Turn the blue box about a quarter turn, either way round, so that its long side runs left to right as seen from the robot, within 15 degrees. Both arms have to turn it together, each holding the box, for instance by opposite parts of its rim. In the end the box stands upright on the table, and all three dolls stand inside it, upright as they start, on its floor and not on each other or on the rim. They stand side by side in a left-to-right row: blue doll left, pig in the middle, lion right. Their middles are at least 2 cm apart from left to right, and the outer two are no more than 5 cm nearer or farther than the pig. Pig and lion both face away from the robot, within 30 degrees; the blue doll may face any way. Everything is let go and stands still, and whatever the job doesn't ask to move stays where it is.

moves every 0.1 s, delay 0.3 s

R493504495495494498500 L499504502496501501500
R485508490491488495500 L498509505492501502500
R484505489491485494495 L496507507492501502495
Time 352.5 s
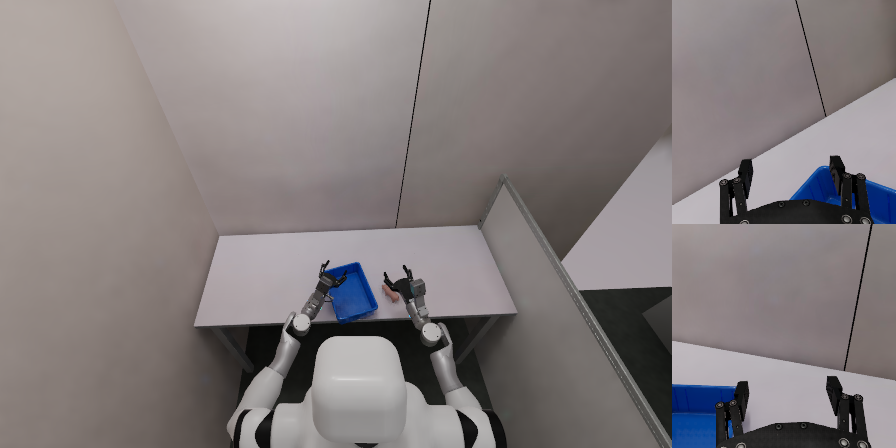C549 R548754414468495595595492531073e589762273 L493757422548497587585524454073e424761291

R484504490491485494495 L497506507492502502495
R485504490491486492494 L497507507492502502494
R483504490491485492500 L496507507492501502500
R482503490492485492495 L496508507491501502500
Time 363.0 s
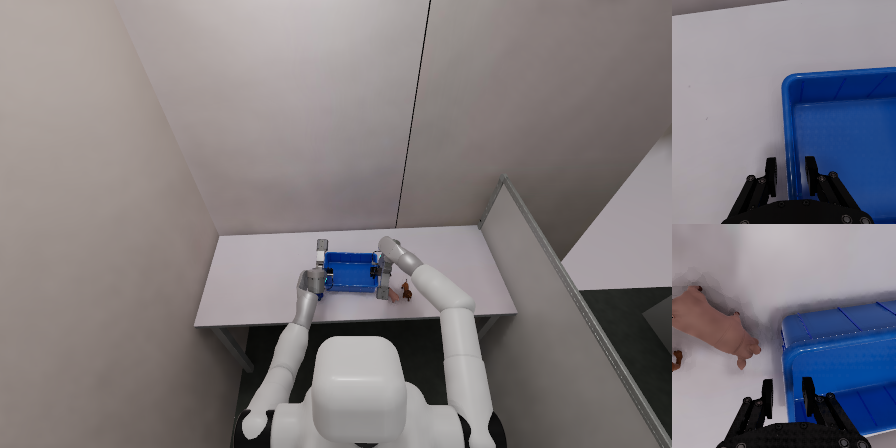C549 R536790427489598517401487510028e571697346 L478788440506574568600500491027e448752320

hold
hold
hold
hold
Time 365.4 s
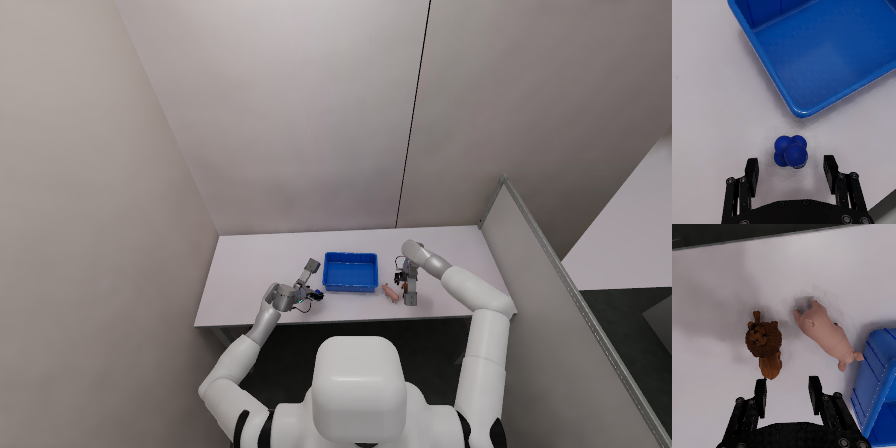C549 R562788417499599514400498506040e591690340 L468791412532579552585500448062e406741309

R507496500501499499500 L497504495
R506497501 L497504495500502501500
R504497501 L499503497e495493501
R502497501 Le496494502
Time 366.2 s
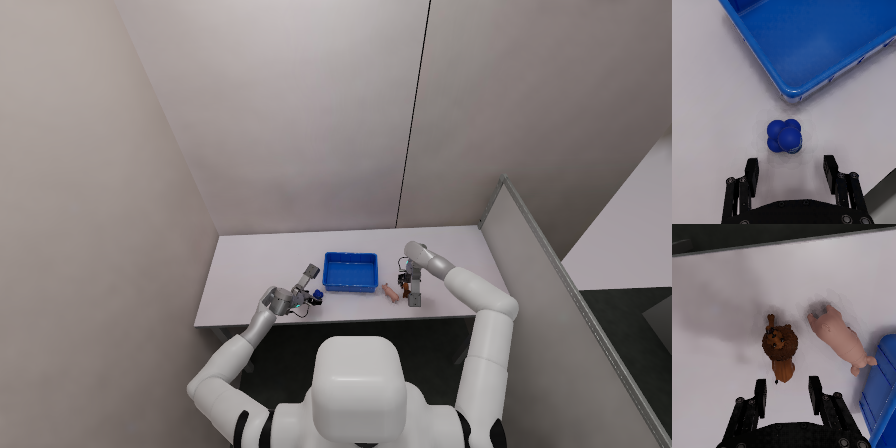C549 R565788415500599513400499506040e593690340 L467794408534580549582500443062e400736309

R501498501
hold
hold
hold
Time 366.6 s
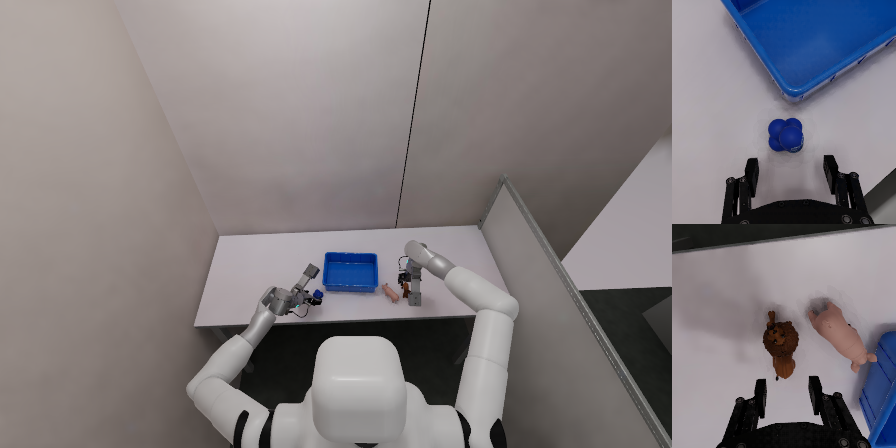C549 R565788416500599514400500505040e593689340 L467794408534580549582500443062e400736309

hold
R501513502500501500500 L503510507500503500500
R502526503500502500500 L506521514500505500500
R501533500 L506524514499503500495
R501530499 L506520512499502500495
R500524500499501500496 L506515510500501500494
R501520499 L505513508
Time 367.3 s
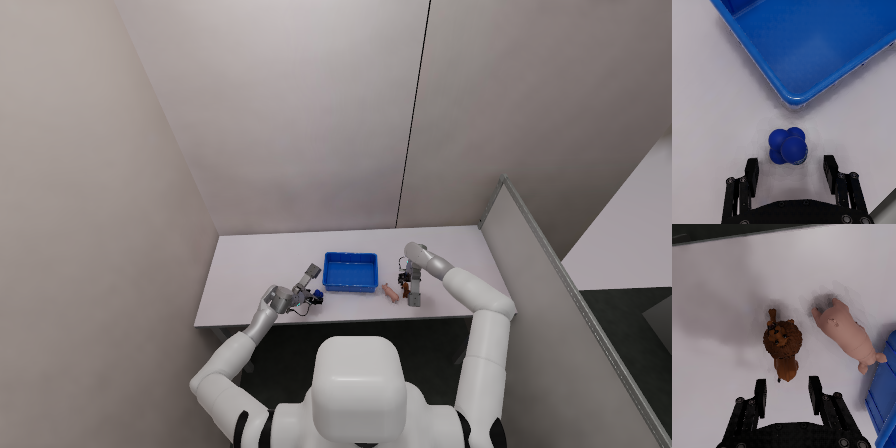C549 R566792418501599515400500507040e591692340 L468799412536580548580500440061e402736312

R500513498499500500461 L503508503500500501460
R500507497499500499463 L501503500500500501460
R499505497499500500476 L500500500500500500460
R499504497499500500477 L501500500500500500462
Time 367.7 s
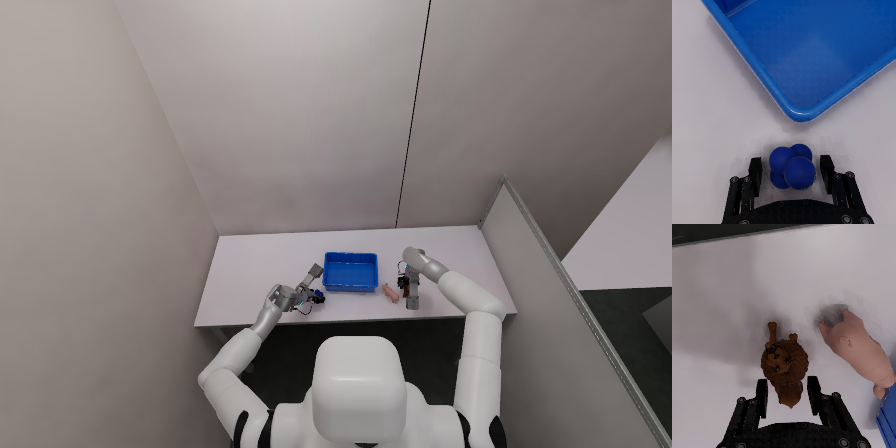C549 R566799419501599515400500508032e589697342 L471804416537580548579500439049e406737315

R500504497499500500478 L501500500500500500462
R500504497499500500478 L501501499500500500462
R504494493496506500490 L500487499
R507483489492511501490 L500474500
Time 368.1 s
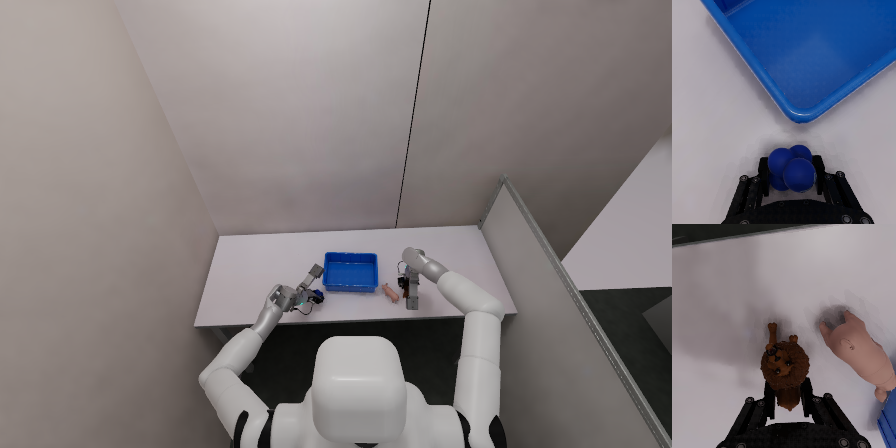C549 R566800419501599514400500507024e588697342 L471805416537580548579500439039e406737316

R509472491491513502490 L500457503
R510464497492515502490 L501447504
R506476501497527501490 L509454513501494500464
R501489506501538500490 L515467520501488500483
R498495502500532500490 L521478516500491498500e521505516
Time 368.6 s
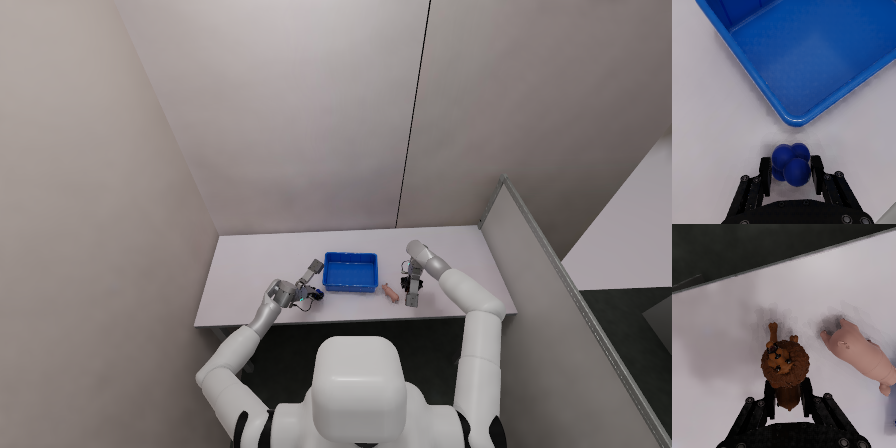C549 R569794412501600501403500523023e588696342 L471794415537580547579500439028e406735316

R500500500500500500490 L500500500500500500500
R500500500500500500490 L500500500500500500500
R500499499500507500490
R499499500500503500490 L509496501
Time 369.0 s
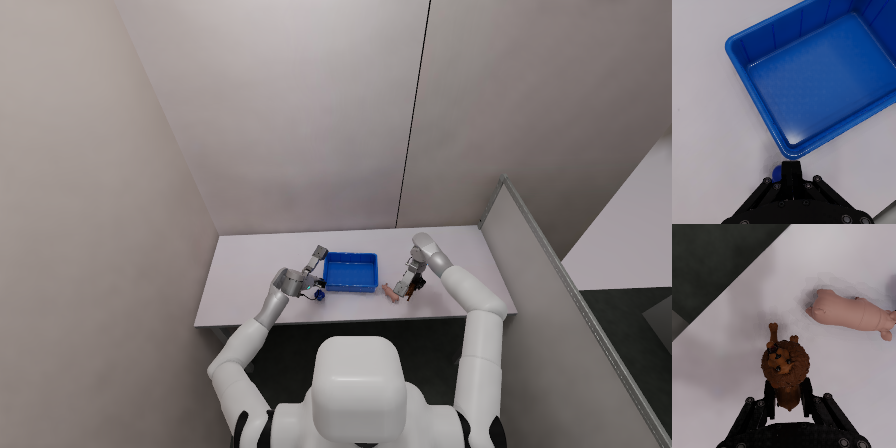C549 R570790413500600499419501558023e589695342 L476782420532580551585499448000e411736321

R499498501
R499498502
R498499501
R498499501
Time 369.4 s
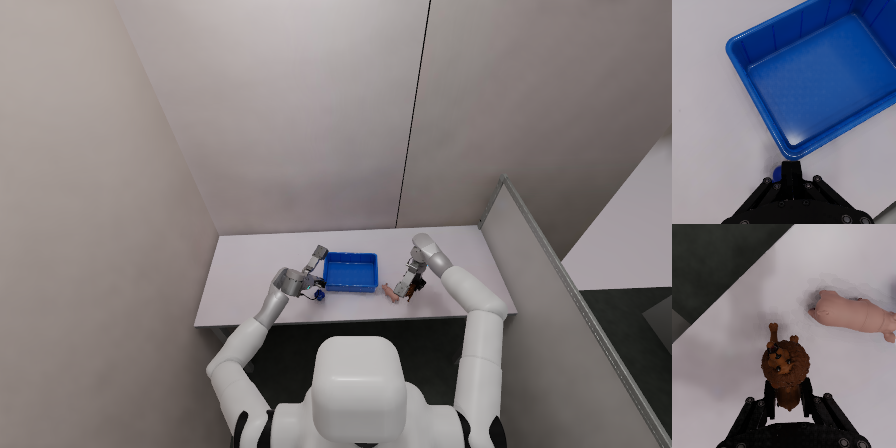C549 R571791413501600499421501561023e589695342 L476781420531580551586499448000e411736321

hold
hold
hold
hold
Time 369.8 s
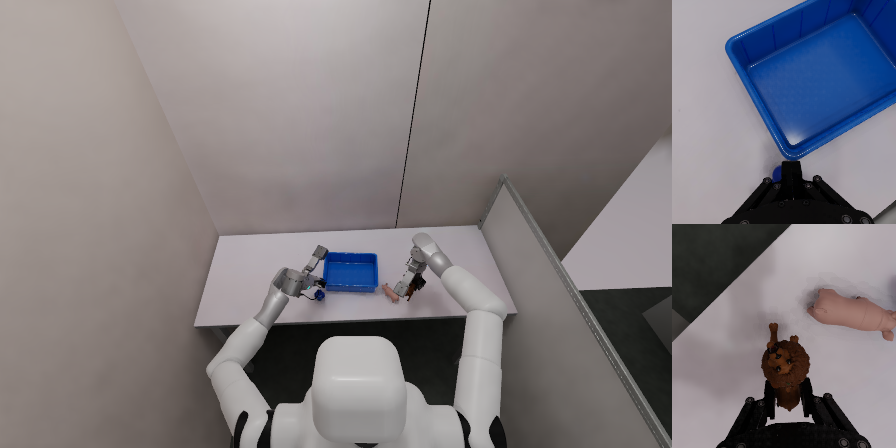C549 R570790413501600499421501561023e589695342 L476781420532580551586499448000e410735321

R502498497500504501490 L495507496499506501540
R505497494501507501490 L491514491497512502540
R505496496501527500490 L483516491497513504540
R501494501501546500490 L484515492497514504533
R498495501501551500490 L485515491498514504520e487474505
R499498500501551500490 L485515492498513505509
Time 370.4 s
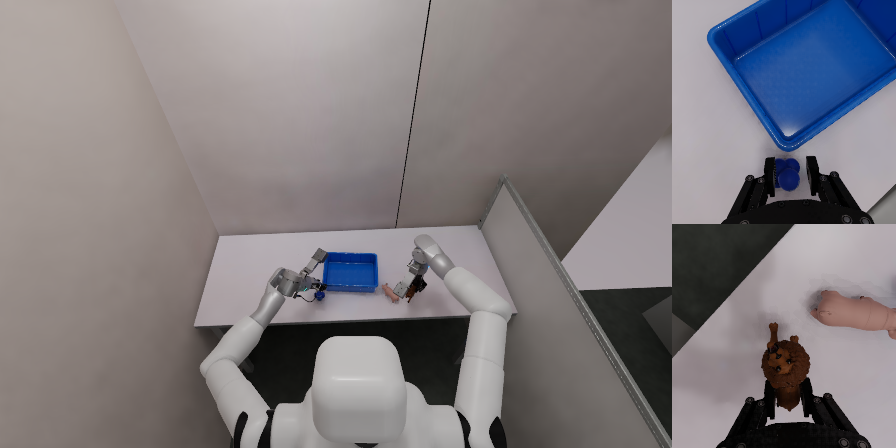C549 R572791411500600499429501571023e591694341 L475785417537582545579498439036e407731321

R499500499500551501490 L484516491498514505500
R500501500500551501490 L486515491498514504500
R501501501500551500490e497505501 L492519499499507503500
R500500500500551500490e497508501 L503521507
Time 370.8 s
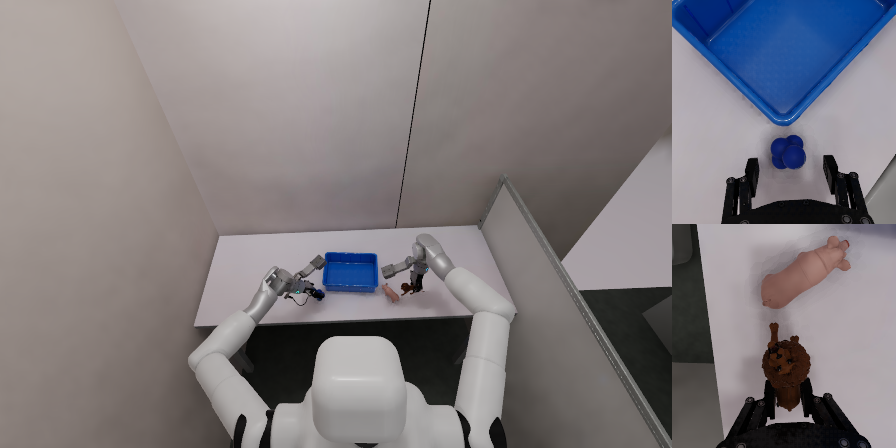C549 R571789412500600500498500600023e592694340 L470792413541585533565499424062e403723323

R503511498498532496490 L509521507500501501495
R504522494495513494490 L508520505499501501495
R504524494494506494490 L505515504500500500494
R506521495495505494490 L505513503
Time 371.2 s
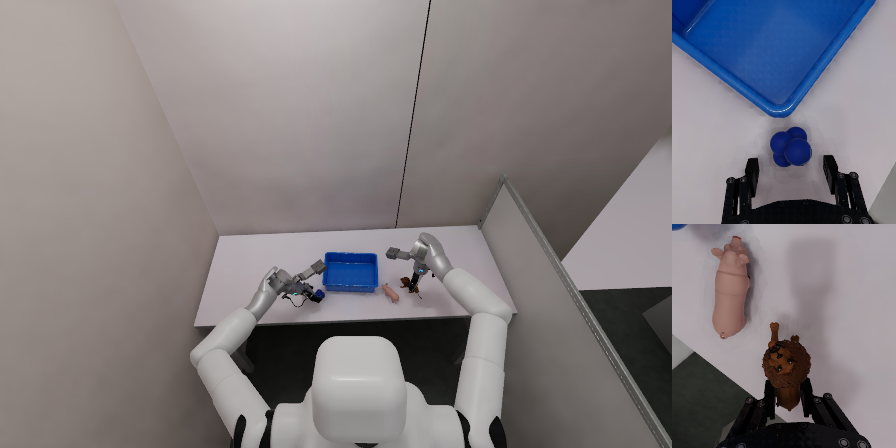C549 R572790412501600500564500577023e591698341 L469799414541586529558500418061e405722326

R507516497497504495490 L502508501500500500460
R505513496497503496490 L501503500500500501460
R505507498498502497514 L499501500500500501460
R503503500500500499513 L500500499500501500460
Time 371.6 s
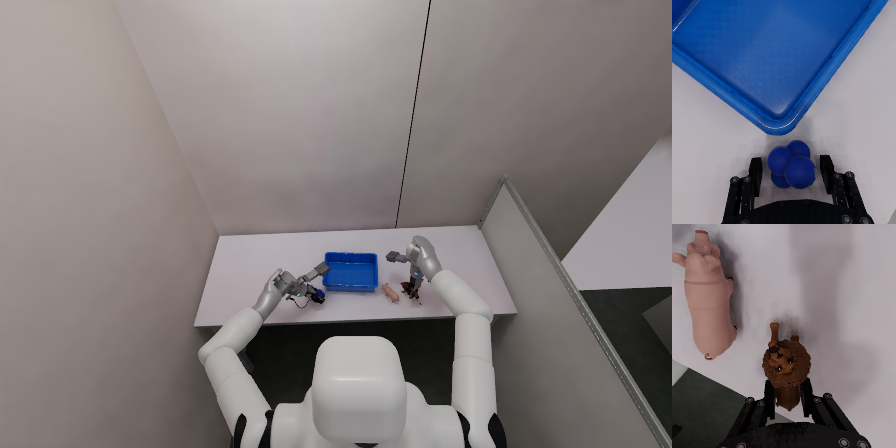C549 R572798410507599492572500569023e582703343 L472804415541586529558500418049e409724328

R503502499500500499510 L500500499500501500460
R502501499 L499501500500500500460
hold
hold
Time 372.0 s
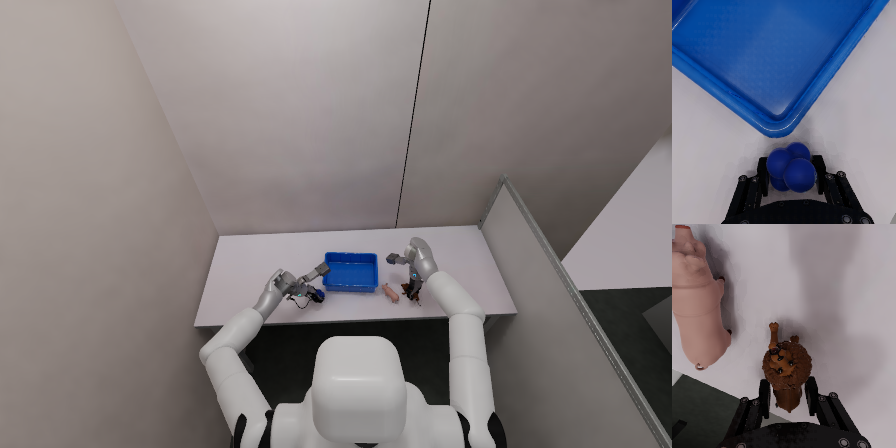C549 R573800409509599490573500568034e579706344 L472805415541587529557500418041e409724328

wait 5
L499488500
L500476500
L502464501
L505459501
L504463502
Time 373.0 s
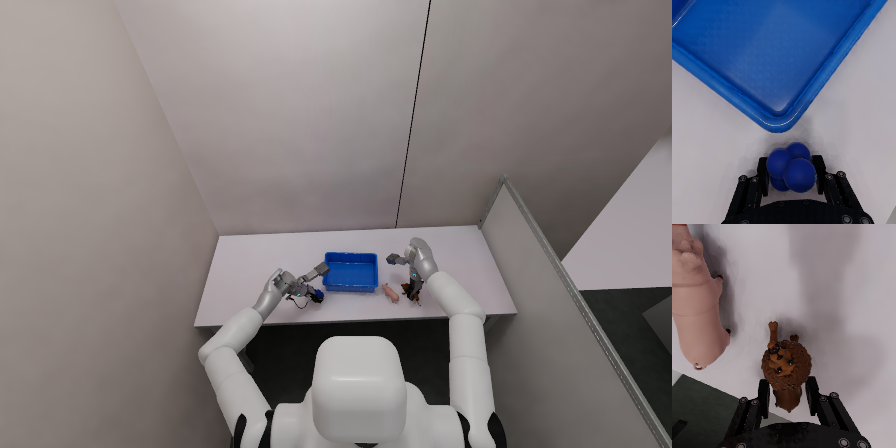C549 R573801409510599490574500568034e579706344 L471803415540587528558500418041e408723328

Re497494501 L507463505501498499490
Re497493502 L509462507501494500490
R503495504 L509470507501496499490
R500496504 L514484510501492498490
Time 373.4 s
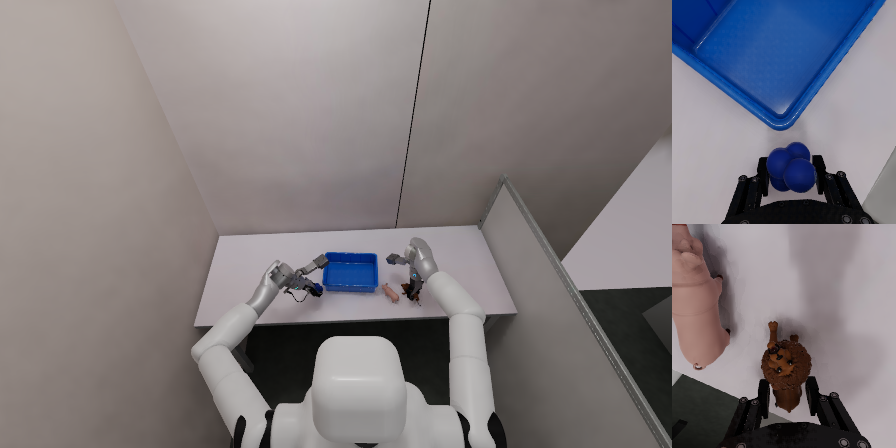C549 R573801408509599489574501567034e579706344 L471790415540587528559500419041e405719328

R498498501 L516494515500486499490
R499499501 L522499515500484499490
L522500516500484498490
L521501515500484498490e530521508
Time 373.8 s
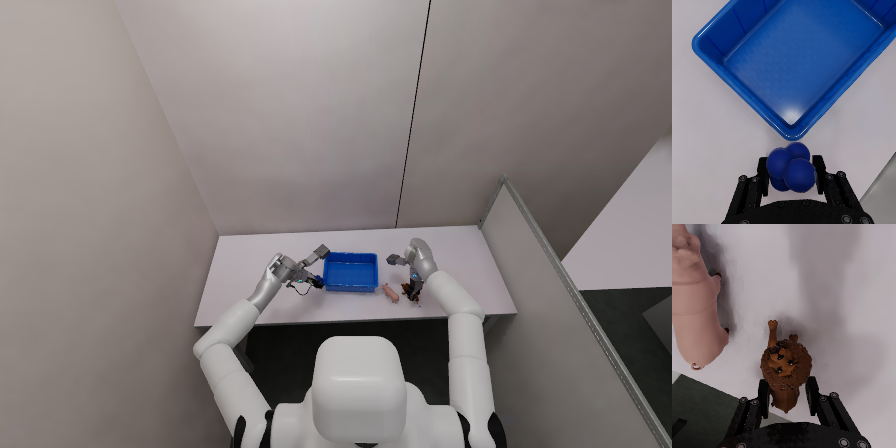C549 R574801409510599490574500568034e578705344 L473781419535587534569501427041e408719329

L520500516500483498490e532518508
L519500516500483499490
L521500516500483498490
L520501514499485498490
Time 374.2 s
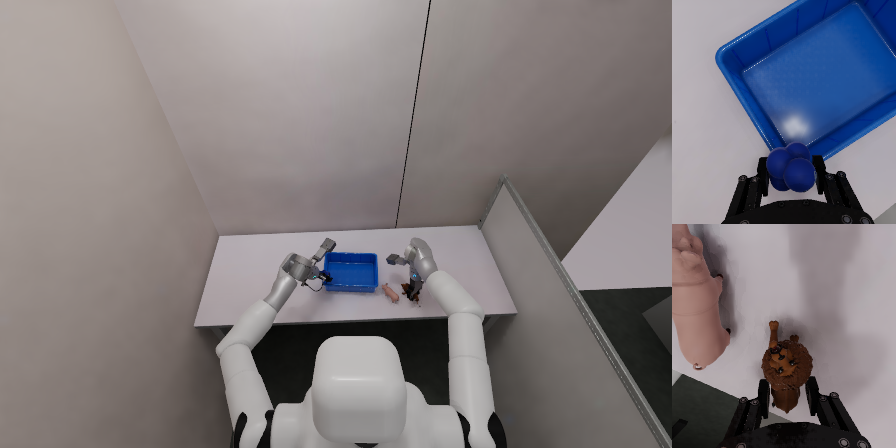C549 R574801409510599490574500568034e578704344 L480782426525587542585501447041e420728332

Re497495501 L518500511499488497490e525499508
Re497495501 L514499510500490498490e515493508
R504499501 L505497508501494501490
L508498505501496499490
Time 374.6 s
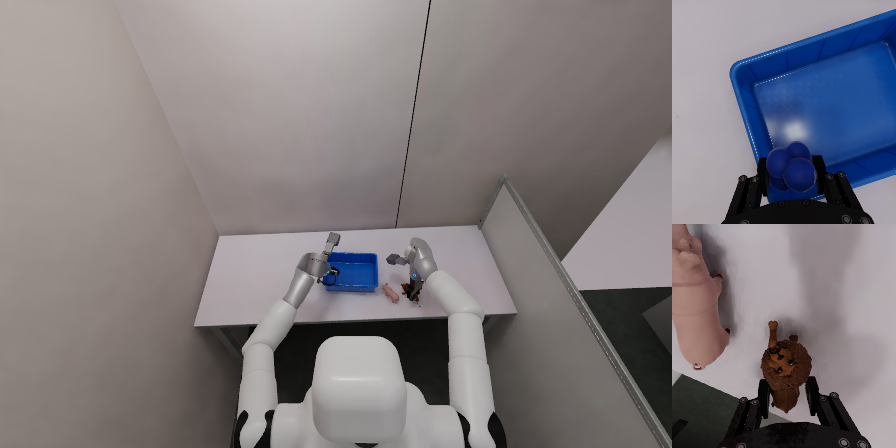C549 R573801409509599490574500567034e578704344 L487783432515587547595500468041e435734335

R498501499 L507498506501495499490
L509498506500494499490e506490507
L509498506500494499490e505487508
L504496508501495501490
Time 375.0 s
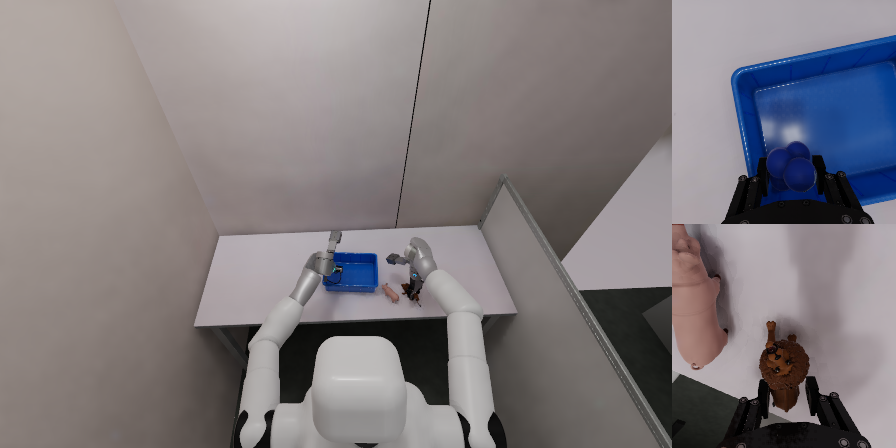C549 R574801409510599490573499568034e577703345 L489783435510587549598501478041e439732337

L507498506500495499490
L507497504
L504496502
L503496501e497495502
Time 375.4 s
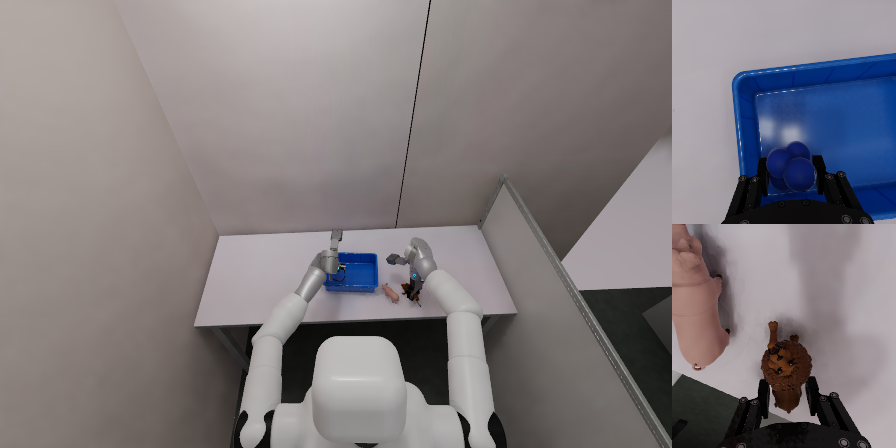C549 R574801409510599490574500568034e577703345 L491784437506587549599501487041e442730339

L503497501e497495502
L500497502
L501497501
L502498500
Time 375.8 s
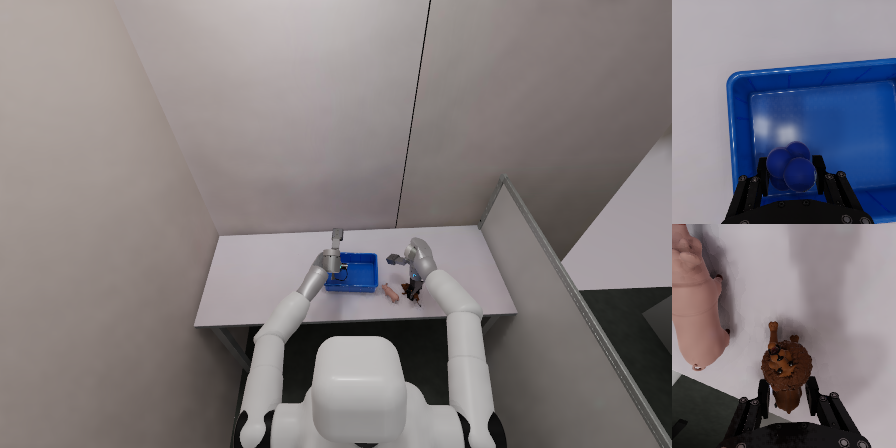C549 R574801409510599490574500568034e577703345 L492784437506587549599500488041e444729339

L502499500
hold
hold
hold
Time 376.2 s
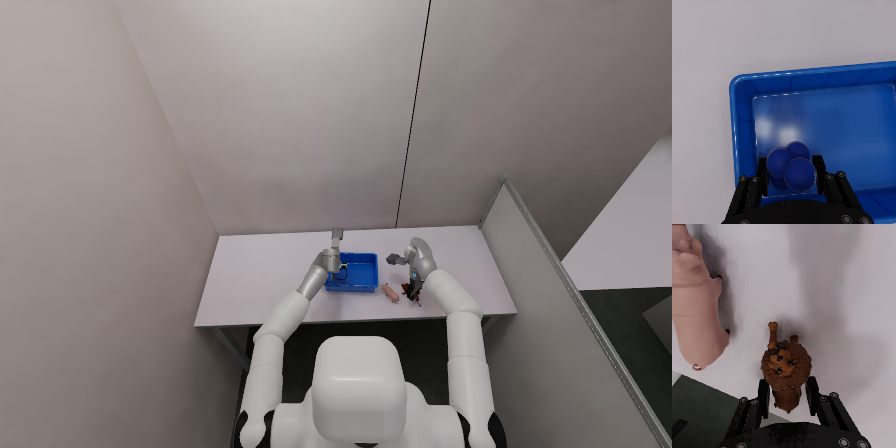C549 R574801409510599490574500568034e577703345 L492783438506587549599500488041e443728340

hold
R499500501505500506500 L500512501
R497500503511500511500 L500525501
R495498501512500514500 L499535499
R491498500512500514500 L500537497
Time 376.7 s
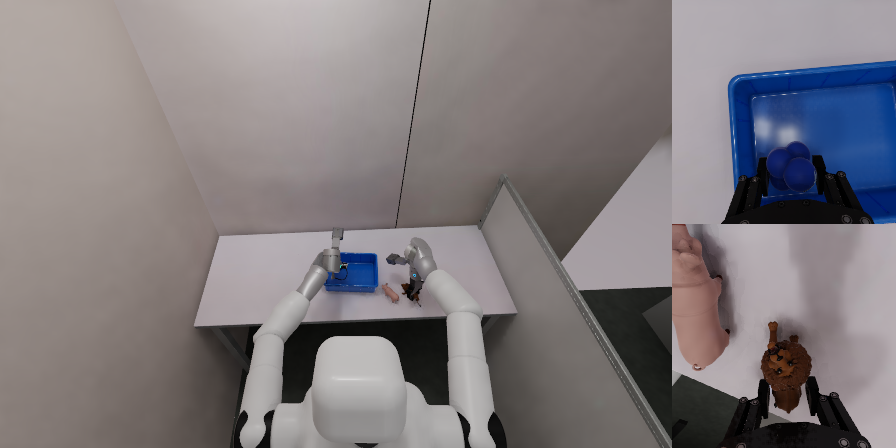C549 R574801409509599491574499568034e579703344 L492783438507587549599499488041e443728340

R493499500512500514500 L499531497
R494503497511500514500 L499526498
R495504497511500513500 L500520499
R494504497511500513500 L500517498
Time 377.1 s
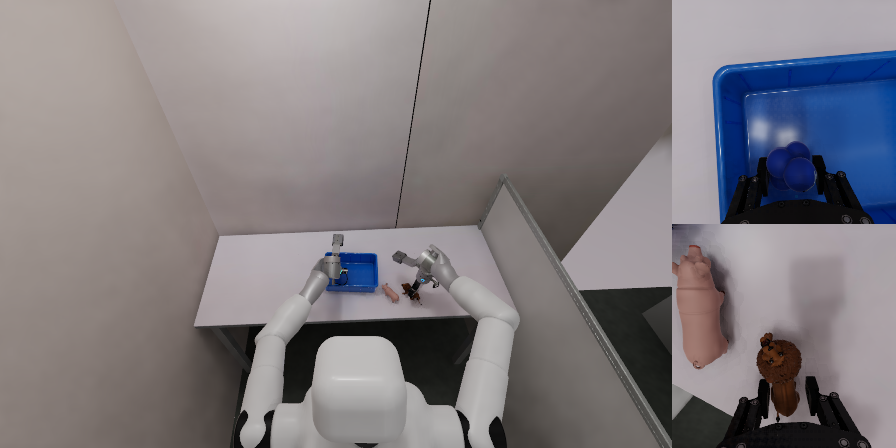C549 R573799412492599512574498567034e599701336 L492795438507587550599499488041e445730339

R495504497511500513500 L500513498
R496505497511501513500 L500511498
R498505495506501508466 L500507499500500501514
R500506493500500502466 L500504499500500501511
